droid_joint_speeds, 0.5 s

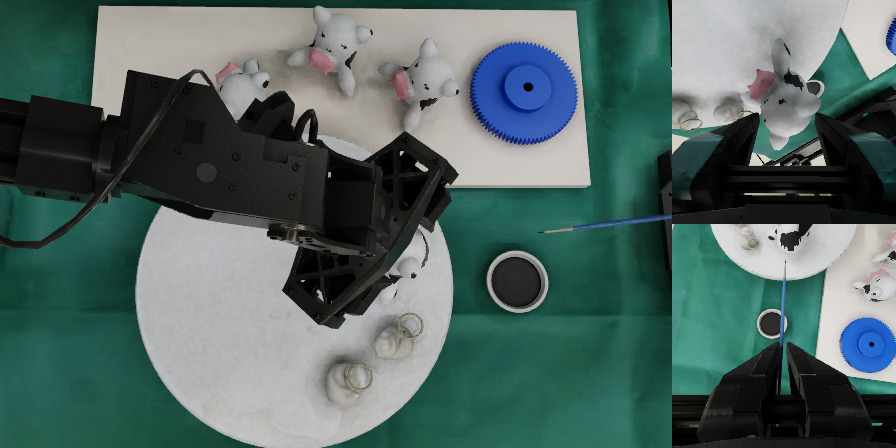R joints 3 -60 52 4 58 -5, -26 -269 237, -10 63 -77, 99 14 -1, 2. L joints -5 18 -4 1 51 -145, -42 -62 149, -1 -40 -92, 76 -60 25, 48. Camera -126 8 677, 20 -3 -98, 1 -100 3

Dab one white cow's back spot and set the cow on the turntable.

[0.00, -0.02, 0.00, 0.00, 0.00, -0.01, 1.00, 0.00, 0.00, 0.00, -0.01, 0.00, 0.01, 0.91]
